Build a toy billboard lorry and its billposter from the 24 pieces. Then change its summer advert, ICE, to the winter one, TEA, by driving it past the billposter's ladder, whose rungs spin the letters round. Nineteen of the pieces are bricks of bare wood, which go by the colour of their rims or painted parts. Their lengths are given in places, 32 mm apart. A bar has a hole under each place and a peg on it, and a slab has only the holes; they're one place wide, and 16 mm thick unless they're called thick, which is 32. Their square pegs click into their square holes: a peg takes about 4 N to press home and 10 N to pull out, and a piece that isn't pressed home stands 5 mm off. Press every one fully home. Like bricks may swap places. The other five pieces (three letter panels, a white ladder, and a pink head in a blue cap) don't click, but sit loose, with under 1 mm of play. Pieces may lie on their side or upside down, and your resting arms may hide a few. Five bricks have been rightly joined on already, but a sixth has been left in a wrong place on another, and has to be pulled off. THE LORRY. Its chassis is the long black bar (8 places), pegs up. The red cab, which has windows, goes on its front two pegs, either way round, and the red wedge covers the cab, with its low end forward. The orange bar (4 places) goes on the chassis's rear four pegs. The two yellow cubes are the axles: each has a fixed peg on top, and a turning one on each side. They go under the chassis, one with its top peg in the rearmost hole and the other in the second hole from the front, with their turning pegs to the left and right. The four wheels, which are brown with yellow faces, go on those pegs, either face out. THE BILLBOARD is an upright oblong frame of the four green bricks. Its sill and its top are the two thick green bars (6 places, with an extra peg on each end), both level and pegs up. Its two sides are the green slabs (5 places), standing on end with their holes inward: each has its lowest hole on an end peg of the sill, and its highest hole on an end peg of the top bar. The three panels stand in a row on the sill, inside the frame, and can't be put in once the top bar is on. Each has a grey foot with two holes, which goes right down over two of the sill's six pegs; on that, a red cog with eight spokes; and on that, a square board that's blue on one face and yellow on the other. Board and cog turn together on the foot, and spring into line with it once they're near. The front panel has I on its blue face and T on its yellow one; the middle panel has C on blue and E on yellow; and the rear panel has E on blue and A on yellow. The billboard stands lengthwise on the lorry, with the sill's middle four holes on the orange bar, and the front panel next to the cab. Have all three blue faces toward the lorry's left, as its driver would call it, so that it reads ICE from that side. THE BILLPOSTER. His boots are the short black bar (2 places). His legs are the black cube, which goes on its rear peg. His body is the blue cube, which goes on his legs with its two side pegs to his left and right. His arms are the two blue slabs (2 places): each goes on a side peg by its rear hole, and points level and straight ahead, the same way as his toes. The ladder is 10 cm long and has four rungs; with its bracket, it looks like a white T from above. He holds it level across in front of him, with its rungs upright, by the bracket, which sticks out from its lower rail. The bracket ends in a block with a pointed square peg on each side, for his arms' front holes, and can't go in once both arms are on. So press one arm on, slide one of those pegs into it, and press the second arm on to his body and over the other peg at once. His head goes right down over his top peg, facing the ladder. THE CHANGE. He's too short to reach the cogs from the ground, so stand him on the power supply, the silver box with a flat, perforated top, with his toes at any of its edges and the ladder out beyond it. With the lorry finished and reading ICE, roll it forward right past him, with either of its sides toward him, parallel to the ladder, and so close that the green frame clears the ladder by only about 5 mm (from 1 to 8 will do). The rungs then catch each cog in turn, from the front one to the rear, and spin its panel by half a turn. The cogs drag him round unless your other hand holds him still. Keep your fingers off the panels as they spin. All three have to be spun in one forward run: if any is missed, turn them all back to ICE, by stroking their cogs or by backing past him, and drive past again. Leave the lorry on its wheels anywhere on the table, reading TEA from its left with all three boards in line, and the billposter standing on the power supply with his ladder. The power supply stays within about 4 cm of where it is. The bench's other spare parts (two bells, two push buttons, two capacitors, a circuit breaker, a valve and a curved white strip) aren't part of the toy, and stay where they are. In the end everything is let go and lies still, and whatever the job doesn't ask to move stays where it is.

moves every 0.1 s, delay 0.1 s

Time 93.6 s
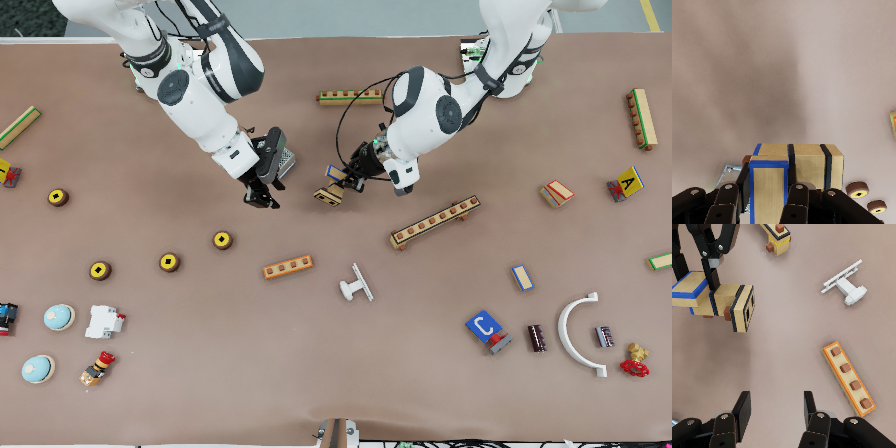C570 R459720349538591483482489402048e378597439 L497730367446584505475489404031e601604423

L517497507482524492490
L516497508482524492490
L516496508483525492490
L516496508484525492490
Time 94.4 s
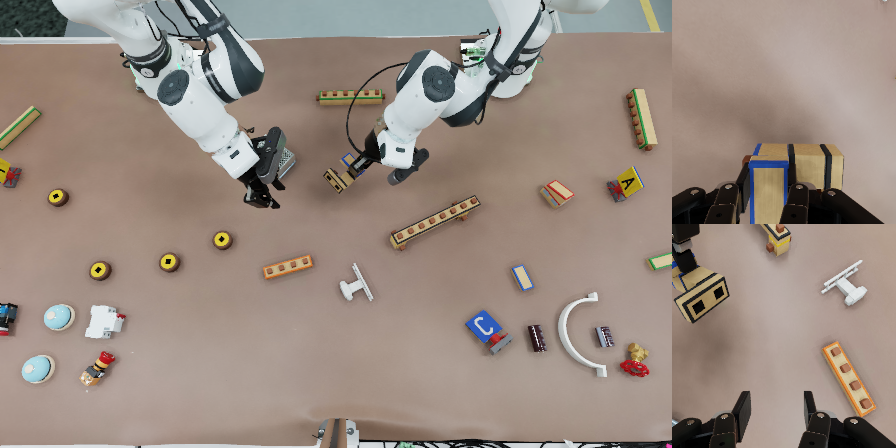C570 R459720349538591483482489402048e378597439 L506731373462592500433472431031e601599432

L516495510488527491490
L516495510489527490490
L515496510489528490490
L515497509490528490490
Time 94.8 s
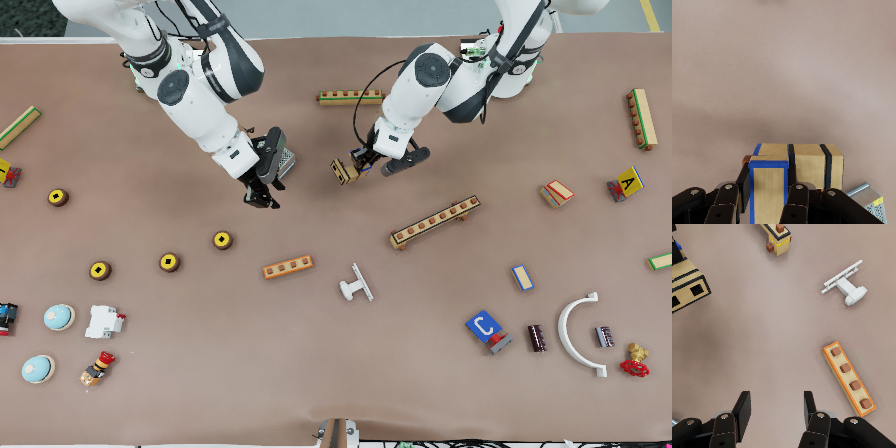C570 R459720349538591483482489402048e378597439 L511731377470595497416473453031e602597436

L515497509491528490490
L515498509492528490490
L515498508492528490490
L515499508492528490490
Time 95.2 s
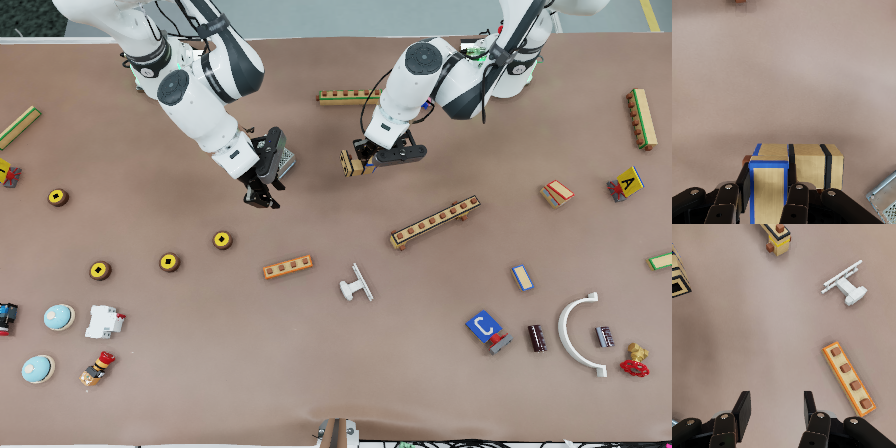C570 R459720349538591483482489402048e378597439 L516732381480598496404480481031e603596439

L515500508493529490490
L515501508494529490490
L514501508494529489490
L513501507495527490490
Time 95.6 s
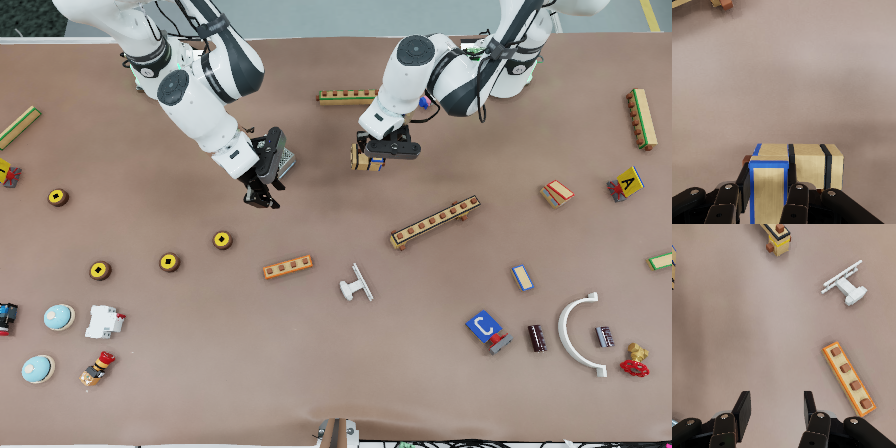C570 R459720349538591483482489402048e378597439 L521734384489599494401490507031e603595441

L511500506496525491490
L509499504497522492490
L505497501497516495490
L504497500498514495490
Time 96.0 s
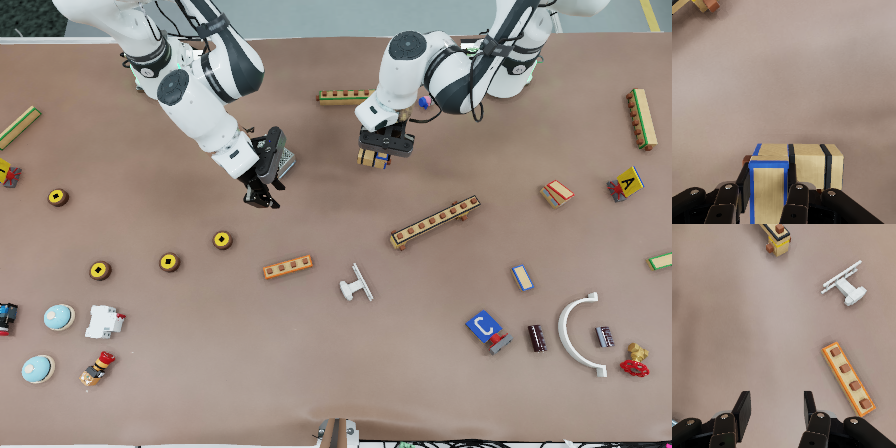C570 R459720349538591483482489402048e377597439 L525736387496600492403498526031e603595442

L504497500498514495490
L505498501498516495490
L505498502498516495490
L503498501498513496490
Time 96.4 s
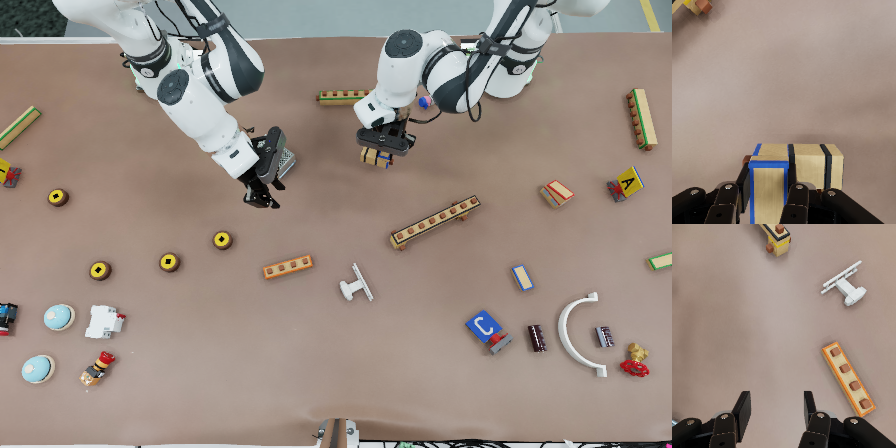C570 R459720349538591483482489402048e377597439 L527737388500600492407503536031e603595442

L501496499499510497490
L499494497499507498490
L498494496499506499490
L498493496499505499490
